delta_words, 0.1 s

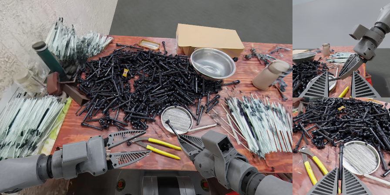R 127 519 170, -39 68 62, 84 0 54, 7. L -11 434 131, 95 15 28, 27 8 -96, 51. Camera 589, -1 82 57, 100 1 0

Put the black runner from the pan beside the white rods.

R right 51 down 4 near 34 tipnear 2 tipright 1 close 7 L right 0 tipaway 0 open 1
